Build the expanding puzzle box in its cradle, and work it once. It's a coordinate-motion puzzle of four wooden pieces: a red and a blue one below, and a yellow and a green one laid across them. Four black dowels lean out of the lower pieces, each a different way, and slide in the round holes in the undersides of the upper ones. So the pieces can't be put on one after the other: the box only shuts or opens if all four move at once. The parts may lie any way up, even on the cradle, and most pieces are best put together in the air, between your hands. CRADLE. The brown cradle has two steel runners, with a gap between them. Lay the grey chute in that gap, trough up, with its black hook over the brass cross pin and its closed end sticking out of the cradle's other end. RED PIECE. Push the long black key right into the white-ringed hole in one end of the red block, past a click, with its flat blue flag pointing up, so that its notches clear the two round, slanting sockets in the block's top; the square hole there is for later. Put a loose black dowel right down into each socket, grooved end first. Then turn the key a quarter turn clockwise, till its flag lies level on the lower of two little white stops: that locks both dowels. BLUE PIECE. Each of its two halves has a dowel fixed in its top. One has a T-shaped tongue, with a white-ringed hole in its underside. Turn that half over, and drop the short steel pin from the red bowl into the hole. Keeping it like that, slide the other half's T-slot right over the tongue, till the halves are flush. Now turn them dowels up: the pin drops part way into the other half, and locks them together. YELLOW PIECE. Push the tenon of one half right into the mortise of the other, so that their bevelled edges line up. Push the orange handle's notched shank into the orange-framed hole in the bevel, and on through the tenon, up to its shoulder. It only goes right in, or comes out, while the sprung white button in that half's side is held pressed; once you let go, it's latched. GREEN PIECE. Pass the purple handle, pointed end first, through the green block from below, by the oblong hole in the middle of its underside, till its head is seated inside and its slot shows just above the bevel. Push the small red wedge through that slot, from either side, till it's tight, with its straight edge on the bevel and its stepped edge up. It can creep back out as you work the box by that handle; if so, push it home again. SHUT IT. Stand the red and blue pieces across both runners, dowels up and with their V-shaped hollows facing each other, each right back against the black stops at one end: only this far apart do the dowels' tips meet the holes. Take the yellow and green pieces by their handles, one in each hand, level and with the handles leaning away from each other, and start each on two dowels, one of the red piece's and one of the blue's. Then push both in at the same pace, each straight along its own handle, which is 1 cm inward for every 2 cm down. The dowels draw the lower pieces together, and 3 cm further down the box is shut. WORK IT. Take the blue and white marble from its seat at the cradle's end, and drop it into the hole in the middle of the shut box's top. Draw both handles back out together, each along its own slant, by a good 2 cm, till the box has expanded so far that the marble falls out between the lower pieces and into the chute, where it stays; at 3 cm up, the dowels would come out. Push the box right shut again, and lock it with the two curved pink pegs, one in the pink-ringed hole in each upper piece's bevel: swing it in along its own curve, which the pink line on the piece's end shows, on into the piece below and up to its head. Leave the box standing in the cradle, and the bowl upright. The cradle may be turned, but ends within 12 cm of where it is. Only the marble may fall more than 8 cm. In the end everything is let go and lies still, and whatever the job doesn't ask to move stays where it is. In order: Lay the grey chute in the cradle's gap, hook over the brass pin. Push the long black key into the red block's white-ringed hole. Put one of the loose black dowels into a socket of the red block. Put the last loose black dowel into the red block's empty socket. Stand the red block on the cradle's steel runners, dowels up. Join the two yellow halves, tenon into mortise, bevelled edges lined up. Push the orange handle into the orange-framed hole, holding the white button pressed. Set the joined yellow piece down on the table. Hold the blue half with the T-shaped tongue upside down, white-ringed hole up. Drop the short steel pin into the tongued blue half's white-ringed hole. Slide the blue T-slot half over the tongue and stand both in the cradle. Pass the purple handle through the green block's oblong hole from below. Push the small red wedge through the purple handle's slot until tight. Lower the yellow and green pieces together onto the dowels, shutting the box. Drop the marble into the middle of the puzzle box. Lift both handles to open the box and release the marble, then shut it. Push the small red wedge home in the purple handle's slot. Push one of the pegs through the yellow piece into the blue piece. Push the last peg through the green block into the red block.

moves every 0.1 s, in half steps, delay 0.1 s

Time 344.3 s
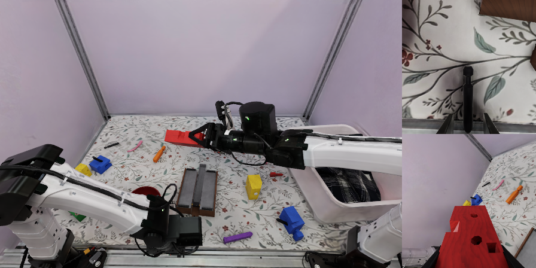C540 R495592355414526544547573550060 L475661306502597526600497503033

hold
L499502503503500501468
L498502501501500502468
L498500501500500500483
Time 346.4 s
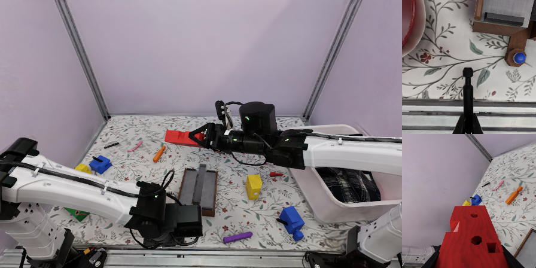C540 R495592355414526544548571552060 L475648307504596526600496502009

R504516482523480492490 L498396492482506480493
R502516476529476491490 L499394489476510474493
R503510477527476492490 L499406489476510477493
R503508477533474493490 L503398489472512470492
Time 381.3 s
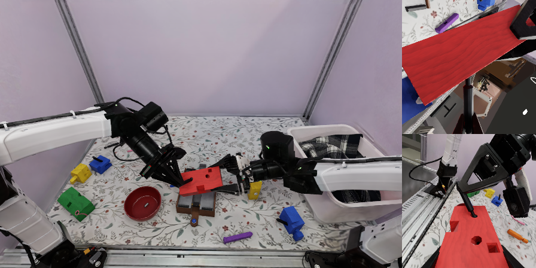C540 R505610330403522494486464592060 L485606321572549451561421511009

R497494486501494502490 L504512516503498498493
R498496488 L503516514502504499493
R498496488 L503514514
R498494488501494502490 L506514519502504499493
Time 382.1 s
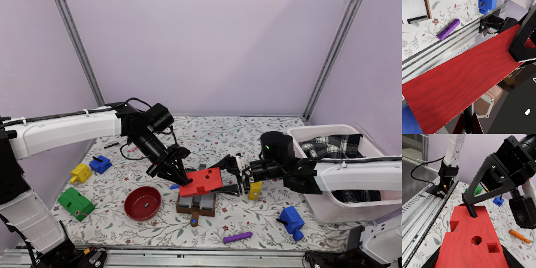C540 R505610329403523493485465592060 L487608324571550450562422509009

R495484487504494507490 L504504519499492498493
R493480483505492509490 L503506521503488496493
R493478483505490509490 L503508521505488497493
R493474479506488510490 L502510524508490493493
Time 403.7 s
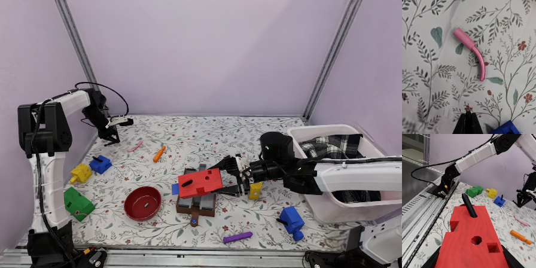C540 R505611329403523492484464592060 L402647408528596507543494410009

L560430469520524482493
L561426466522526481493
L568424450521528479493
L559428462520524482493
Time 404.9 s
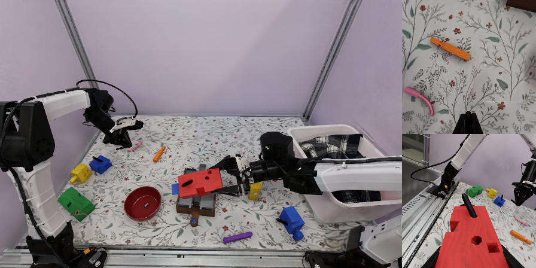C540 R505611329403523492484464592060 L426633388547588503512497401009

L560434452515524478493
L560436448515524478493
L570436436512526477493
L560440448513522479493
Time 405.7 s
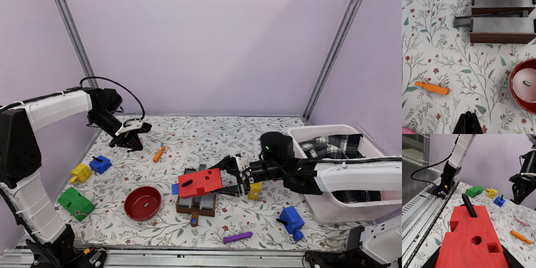C540 R505611329403523492484464592060 L443624374557582498492504400009

L559438446512524477493
L558438444510524476493
L568438432509526475493
L556442441508522477493
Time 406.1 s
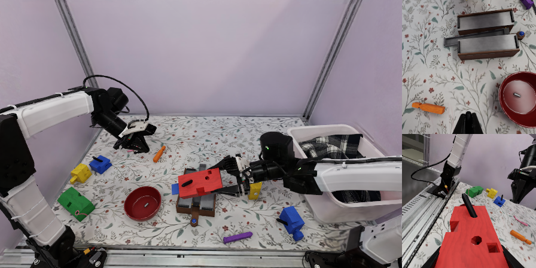C540 R505611329403523492484464592060 L451619367561579494481507402009

L554440440510522476493
L555440442510522476493
L565438432509526475493
L556442444507520476493
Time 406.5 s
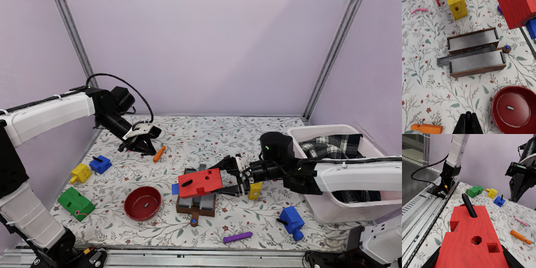C540 R505611329403523492484464592060 L459615359565575489471511405009

L554440445507520476493
L554440445507520476493
L564436434508524473493
L554442445507520476493
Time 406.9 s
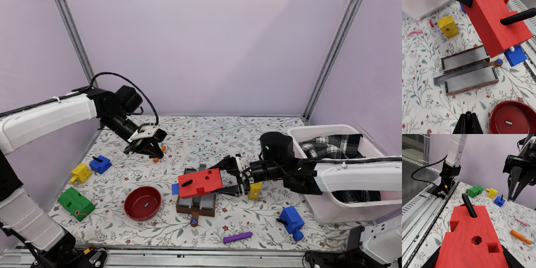C540 R505611329403523492484464592060 L468610351568572484462516409009

L552438446506518474493
L552438446506518474493
L562434435506522474493
L551438444505520476493
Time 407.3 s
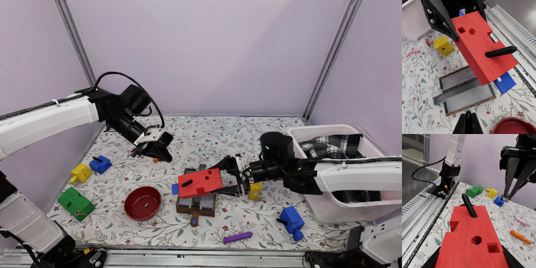C540 R505611329403523492484464592060 L476606344570568479454521414009

R493500504 L550434447506520474493
R489498509503498501490 L553428447508520473493
R483498514504496503490 L564420439508524470492
R482496512504496503490 L554422449509520472493
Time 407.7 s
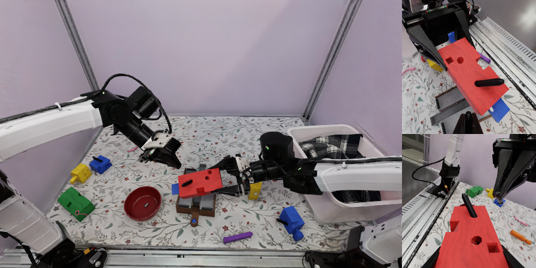C540 R505611329403523492484464592060 L484604336570565472446523419009

R462490530509490504490 L556428453510520469493
R443480546518484508490 L558440452509520467493
R427486559522480511490 L554456456508520470493
R432502554522480511490 L543470462506520474493
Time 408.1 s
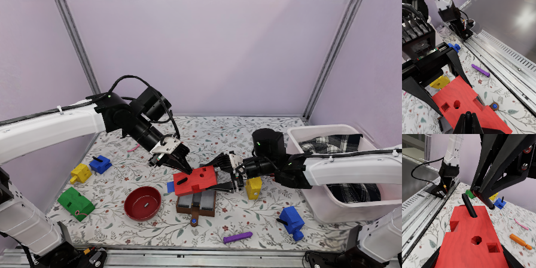C540 R501611331403523489481463591060 L491601329572562468441529424009

R445512540518482508490 L526486481502514478493
R457514526516484507490 L511498496502508483493
R466506521514486508490 L505506504501506486493
R471504518514488508490 L500506509499506487492
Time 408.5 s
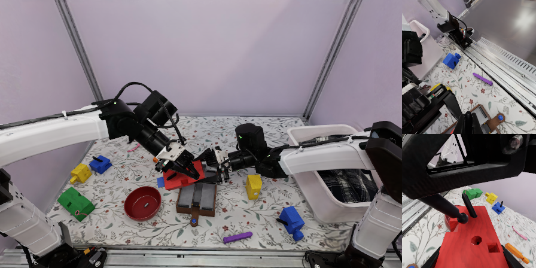C540 R492615339404522483475456586060 L496602325573558465438534429009

R475504516511490508490 L499500510501506486493
R482502512508494507490 L500492509501506486492
R487504510506496506490 L499492510502506487493
R491504508505496504490 L497490511502506487493
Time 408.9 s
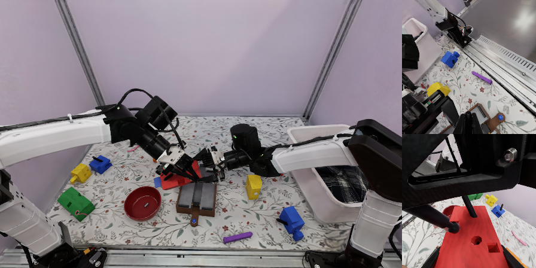C540 R489617341404521481473453584060 L496605326573558464438534429009

R491510508505496504490 L493492513500506488493
R492516507 L493492513500504488493
R492512507 L494492510499504489493
R494508506 L494492506500506491493
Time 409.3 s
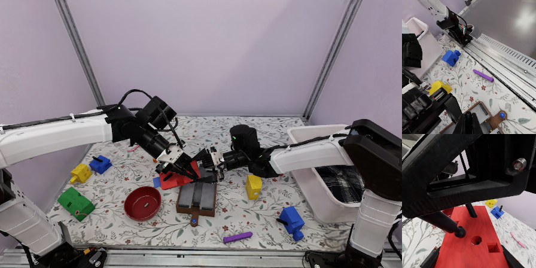C540 R489617341404520480473451583060 L495606328574557464439536429009

R496506505 L497488504500506488492
R496506505 L498486501501506490492
R496506505 L497484499499504489492
R496508505 L499482498499504489493
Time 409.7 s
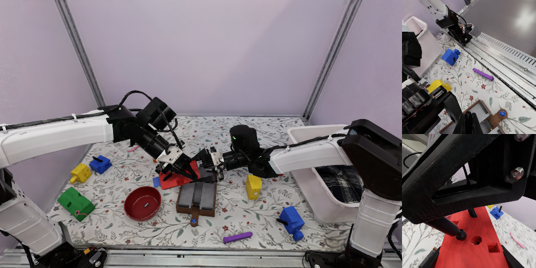C540 R489617341404520480473450582060 L495607329574557464438536430009

R496508505 L499482498499504489493
R496508505 L500480500499504489493
R496508505 L500480500499504489493
R496508505 L500480500500504491493
R496506505 L498480501500504491493
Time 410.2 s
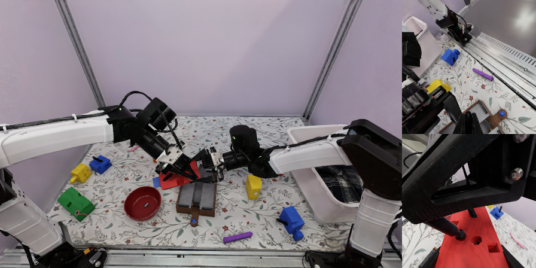C540 R489618341404520480473450582060 L495607329574557464438536430009

R496500505 L498480501500504491493
R497494502 L500480500500504491493
R497490502 L500480500500504491492
R497490502 L500480500500504491493
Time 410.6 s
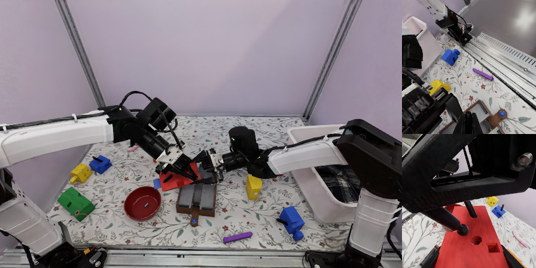C540 R488619341404520480472451583060 L495607329574557464438536430009

R497490502 L498480501500504491493
R497490502 L500480500500504491493
R497492502 L500482500500504491493
R498494501 L500482500500504491492
L500482500500504491493
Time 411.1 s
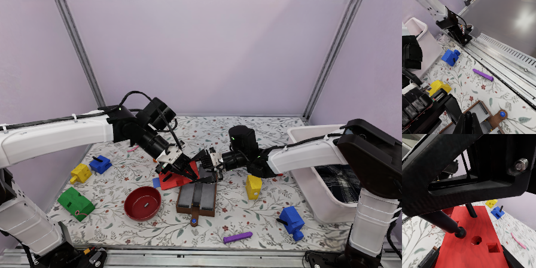C540 R488618342404520480472450582060 L494607329574557464438536430009

L500482500500502491493
L500484500501502493493
L499484503501502493493
L499484503501502493493
L498484501501502493492
L500484500501502493493
L500484500501502493493
L500484500501502493493
L500484500501502493493
L500484500501502493493
L501484502501502493493
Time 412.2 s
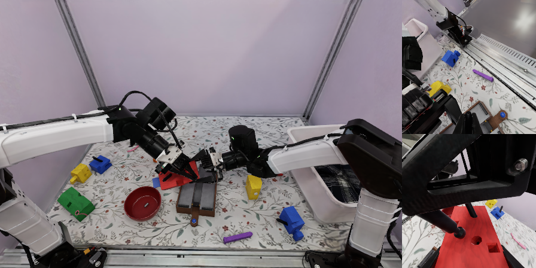C540 R488618342404520480472450582060 L494607329574556463438536430009

L499486503501502493493
L500488500
L500490500
L500490500
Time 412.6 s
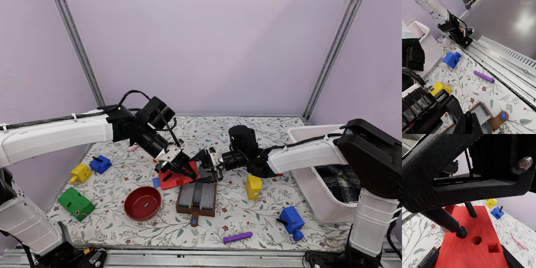C540 R488618342404520480472450582060 L494606329575554463439536430009

L500492500
L500492500
L500492500
L500492500
L500492500
L500492500
L500492500
L500494500
L500494500
L500494500
L500494500
L500494500
L500494500
L500494500
L500494500
L500496500
hold
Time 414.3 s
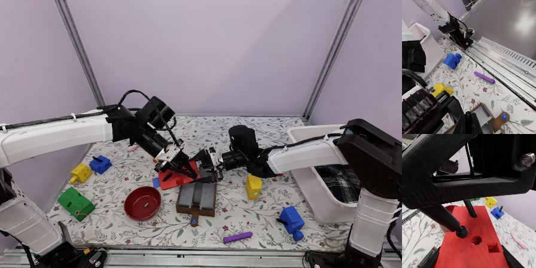C540 R488618342404520480472450582060 L495605329575554462439538431009

hold
hold
R501500502
R501502502
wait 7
L499502503
L498504505
L498506508501500502493
L496508514
L497512515502500503492
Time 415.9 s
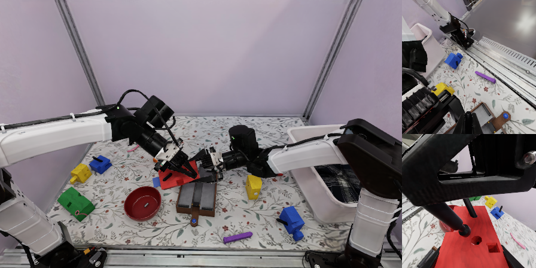C540 R488618342404520480472450582060 L494605330576553463439539431009

L498512513
L499516510
L499520510498500508493
L497522511498500508493
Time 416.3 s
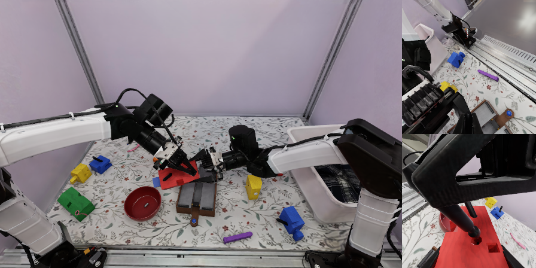C540 R488618342404520480472450582060 L494604331577553464440541432009

L499522510498498508493
L498522508497498506493
L498522505495498507492
L498522505495498507492
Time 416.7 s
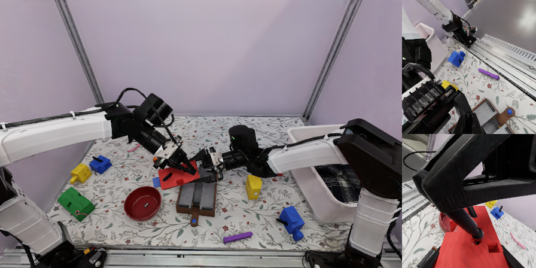C540 R488618342404520480472450582060 L494605332577554465440542432009

L499522503495500507493
L499522503495500507492
L499522503495500507493
L499522503495500507493
L499522503495500507492
L499518503495498507493
L498514501497498506493
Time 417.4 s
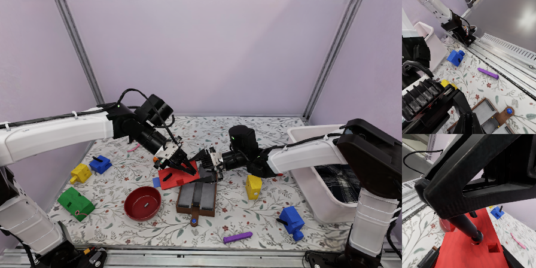C540 R488618342404520480472450582060 L494606332576554464439541432009

L498512501498498505492
L498512501
L498512501
L498512501
L498512501
L498512501
L498512501
L498512501
L500510500
L500508500
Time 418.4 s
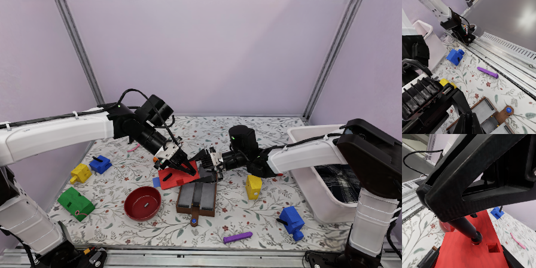C540 R488618342404520480472450582060 L494606333576555465439540432009

L500506500
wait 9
L500502500
L498504501
L498506501
L497506502499498503493
L495508503
L496508505
L494510506
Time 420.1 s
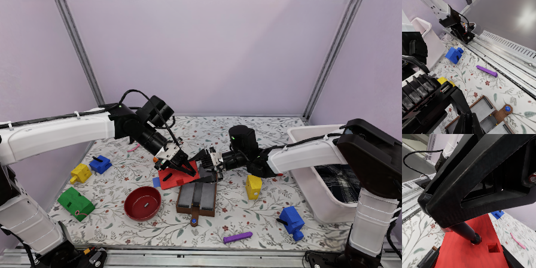C540 R488618342404520480472450582060 L493607333575556465439539431009

L493510508
L491512509
L491512509
L491512509
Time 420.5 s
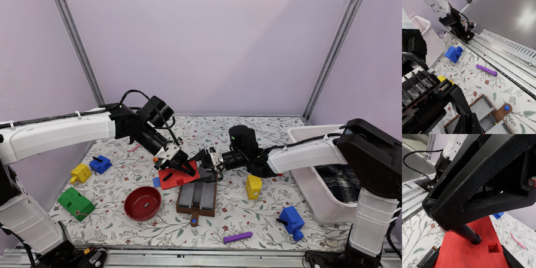C540 R488618342404520480472450582060 L493608333575556465439538431009

L491512509
L493512508
L493510508
L494508506
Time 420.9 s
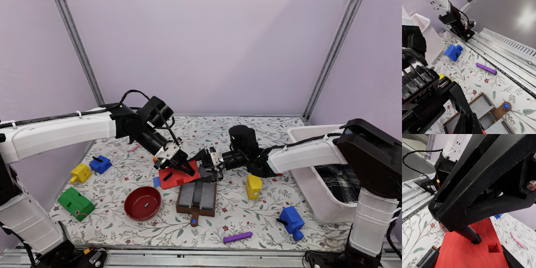C540 R488618342404520480473450582060 L492609334575557465439537430009

L495506503
L497504502
L497504502
L497504502
L497504502
L497504502
L497504502
L497504502
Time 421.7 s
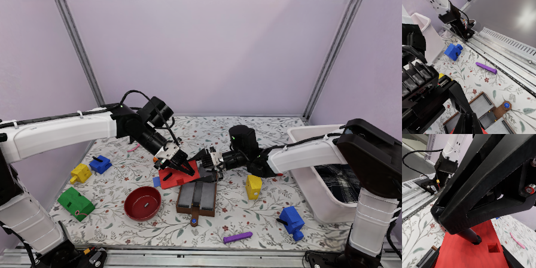C540 R488618342404519480473450582060 L492609335575557465439538430009

L497504502
hold
hold
hold
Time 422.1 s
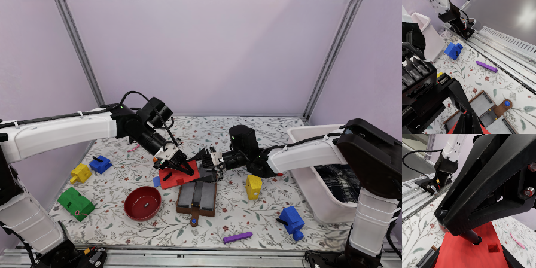C540 R488618342404519480473450582060 L492610335575557466439538431009

hold
R499498498 L498502501500500500493
R499496494500498500490 L496508505501498502493
R498494492 L495512507504498503493
R497492490501496502490 L494514510505498504493
R499492489 L493514508504498507493
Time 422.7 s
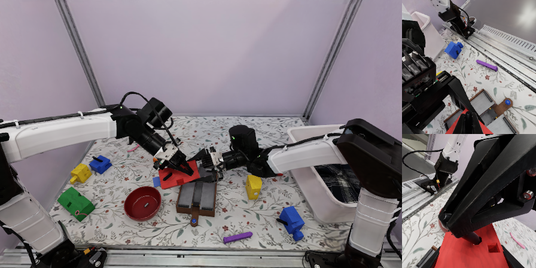C540 R488618342404519480473450582060 L491611336575557466439539431009

R497492490 L491516512503500505493
R497492490 L489516513501502506493
R497492490 L490516515500504504493
R497490490 L487518518498502505493
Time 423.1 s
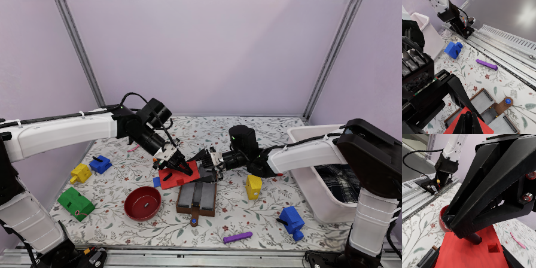C540 R488618342404520480472450582060 L491611336575557466439540432009

R497486490503494505490 L488518523497498506493
R496482489504494507490 L486516524498496508493
R496476484505492509490 L488518527500490512493
R495470480506490510490 L487520530504484516493
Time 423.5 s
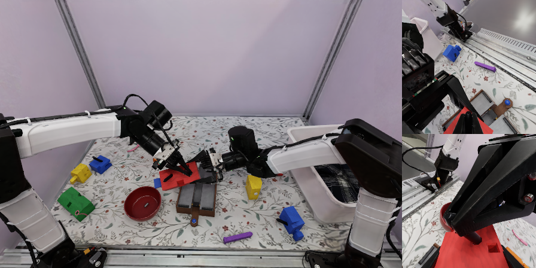C540 R488620343404521481472452583060 L490613337575553461437539433009

R497468479506488510490 L487518530504484516493
R497464474507486512490 L485524531508482518493
R497458470508484514490 L485528531512480521493
R497458470508484514490 L485528531512480521493
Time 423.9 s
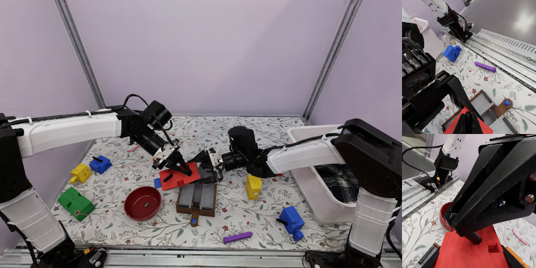C540 R488620343404521481472452583060 L490613337575553461437539432009

R500500500500500500490 L500500500500500500493
hold
hold
hold
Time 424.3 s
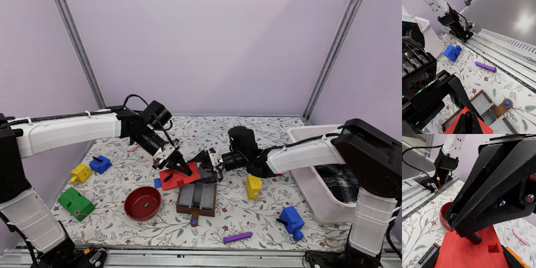C540 R488620343404521481472452583060 L491613337576553461438539432009

R499496494 L498506505503498505493
R498494492501496502490 L496512509506496506493
R498492488502494503490 L494516515508494509493
R497490486502494503490 L494520517509492511493
R497490486502494503490 L491522521509494511493
R497490486502494503490 L489524525506496510493
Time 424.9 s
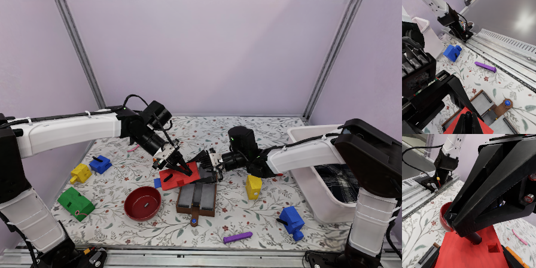C540 R488620343404522481472452583060 L490613337575553461438539432009

R497490486502494503490 L486526528506498510493
R496486481503492505490 L484528532502494512493
R496480481504490507490 L487520526501496511493
R496478481504490507490 L491514521503494510493
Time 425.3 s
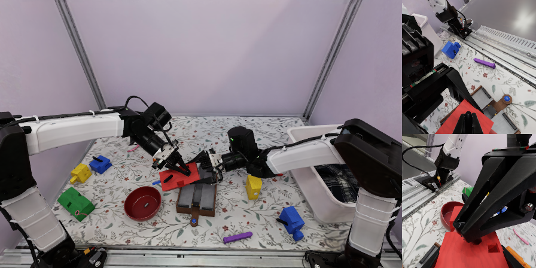C540 R488621342404522480472452583060 L489615339575553461437538432009

R496474477505488509490 L490518526505490513493
R496468472506486510490 L489522529506484515493
R496468472506486510490 L487524530505484518493
R496462468507484512490 L487528530508482518493
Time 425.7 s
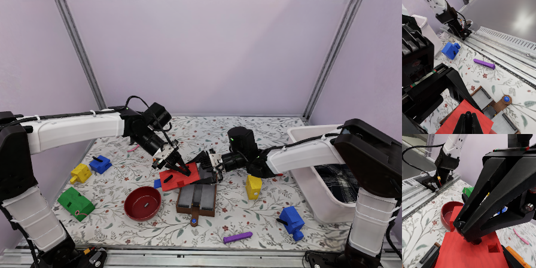C540 R488621342404522480472452583060 L489615339575553460437538432009

R496458463506482515490 L486532533513480520493
R500500500500500500490 L500500500500500500493
hold
hold
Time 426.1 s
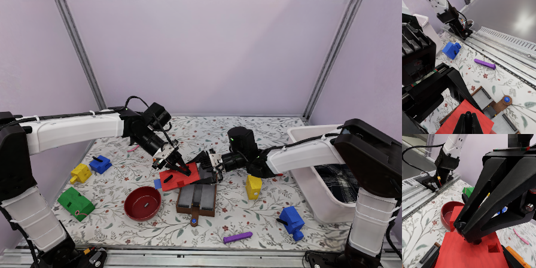C540 R488621342404522480472452583060 L489615339575553460438538431009

hold
L499502503499498503514
L499502503499498503514
L499502503499498503512
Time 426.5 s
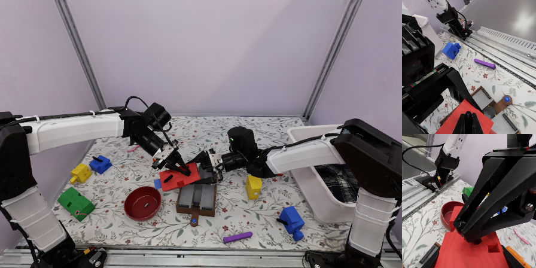C540 R488621342405522480472452583060 L489615339575553460438538432015

hold
hold
hold
hold
L502496499
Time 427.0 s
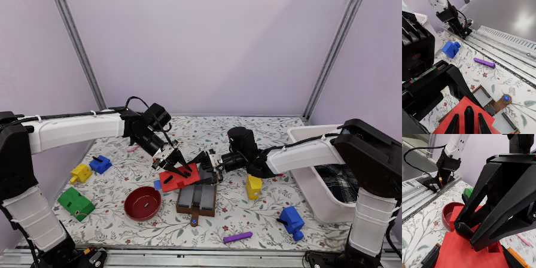C540 R488621342405522479471453583060 L489616340575553460438537431021

L502496499
L502494499
L502494499
L502494499
L503494498
L503494498
L503494498
L502494499
L503494501
L503494501
L502494499
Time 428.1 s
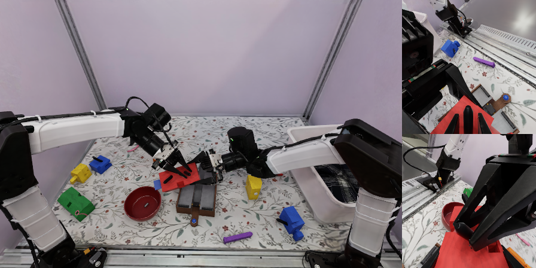C540 R488621342405522479471452583060 L489616340575554461437537431021

L502494499
L502494499
L502494499
L502494499
L503494501
L503494501
L503494501
L501494502
L501494502
L501494502
L503494501
L503494501
L496490505
L490488510
L478478514502498499500
L470470519
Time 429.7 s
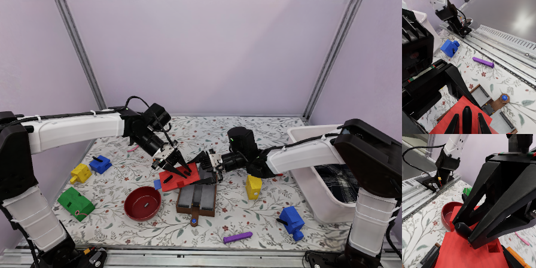C540 R488621342405522480472452583060 L488616340574554461438535430021

L454460521502492495500
L447450516498488492500
R503492501498500501490 L441438505496480489500
R508484502496502505490 L441428496494474485500
